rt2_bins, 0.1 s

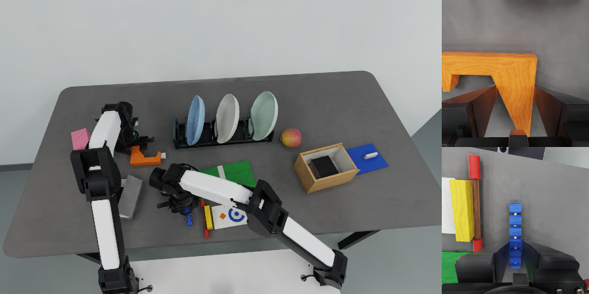R 230 127 27, 1 -1 -100, -18 98 -1, 16. L 468 326 27, -1 -1 -100, -3 100 -1, 46. Camera -85 25 878, 55 -3 -83, -6 -100 -1

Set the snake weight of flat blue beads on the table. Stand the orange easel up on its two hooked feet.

0 128 128 126 128 128 128 255 128 128 128 128 128 128 165
